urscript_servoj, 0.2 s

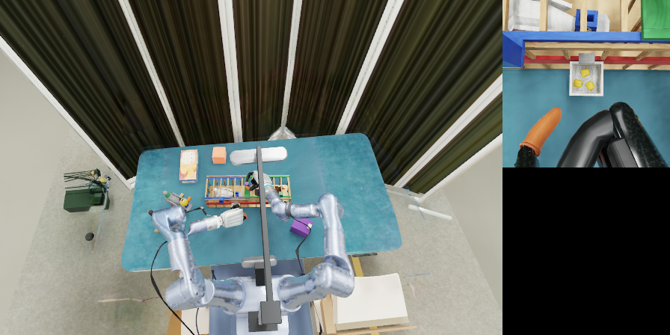R joints 75 -92 28 -83 1 51 -28, 511 33 146, 5 94 -34, 100 -6 -1, 19, tips -35 95 112, -58 112 138, -43 77 79, -57 76 66, -73 78 57. L joints -75 -86 36 -81 86 78 52, 383 99 86, 40 -1 -92, -4 -100 0, 57, tips 16 86 129, 34 139 143, 30 84 80, 44 81 69, 59 84 56. Camera -103 22 1354, 51 -1 -86, -6 -100 -2
servoj([1.3010, -1.6041, 0.4945, -1.4435, 0.0103, 0.8840, -0.4872]) # right
rq_move(206) # right
set_thumb([-0.035, 0.095, 0.112]) # right
set_index([-0.058, 0.112, 0.138]) # right
set_middle([-0.043, 0.077, 0.079]) # right
set_ring([-0.057, 0.076, 0.066]) # right
set_little([-0.073, 0.078, 0.057]) # right
servoj([-1.3036, -1.5000, 0.6328, -1.4064, 1.5037, 1.3599, 0.9109]) # left
rq_move(112) # left
set_thumb([0.016, 0.086, 0.129]) # left
set_index([0.034, 0.139, 0.143]) # left
set_middle([0.030, 0.084, 0.080]) # left
set_ring([0.044, 0.081, 0.069]) # left
set_little([0.059, 0.084, 0.056]) # left

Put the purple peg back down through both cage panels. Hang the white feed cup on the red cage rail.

servoj([1.3031, -1.5972, 0.4942, -1.4416, 0.0198, 0.8754, -0.4933]) # right
rq_move(255) # right
rq_move(98) # left
set_index([0.034, 0.138, 0.143]) # left
